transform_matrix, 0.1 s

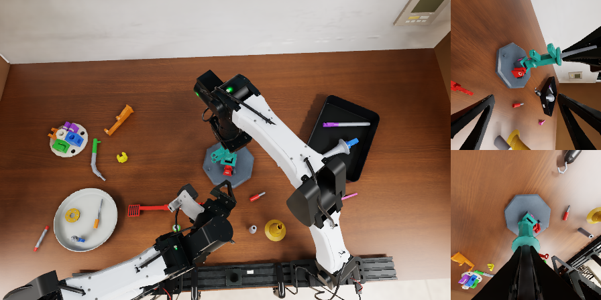R 339 4 168, 1 1 -100, -87 -50 -2, 14. L 210 40 121, 81 -29 -51, 33 -50 80, 94. Camera 30 31 903, 37 -2 -93, -5 -100 0
right matrix: 0.500 -0.866 0.013 0.339 -0.866 -0.500 0.012 0.004 -0.004 -0.018 -1.000 0.168; gripper: 0.014
left matrix: 0.492 0.328 0.806 0.210 0.815 -0.498 -0.295 0.040 0.305 0.803 -0.513 0.121; gripper: 0.094

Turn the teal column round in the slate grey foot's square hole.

right matrix: 0.500 -0.866 0.007 0.335 -0.866 -0.500 0.008 0.004 -0.003 -0.010 -1.000 0.162; gripper: 0.000
left matrix: 0.491 0.329 0.807 0.210 0.816 -0.499 -0.293 0.040 0.306 0.802 -0.513 0.121
